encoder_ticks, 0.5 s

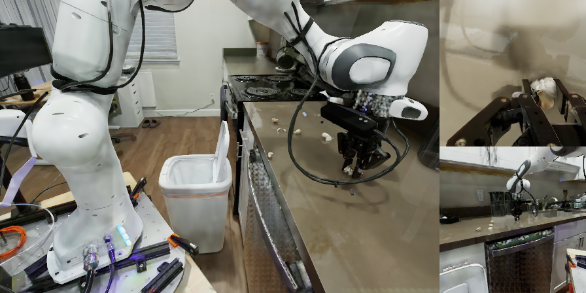R joints -14 25 -20 -102 11 126 -16, 547 -348 13, 0 0 -100, 39 92 0, 30. Camera -27 -492 350, 55 68 -49, 78 -63 0
1885,2336,1816,884,2175,3480,1863,30

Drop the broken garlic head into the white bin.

1946,2230,1805,822,2129,3447,1979,0
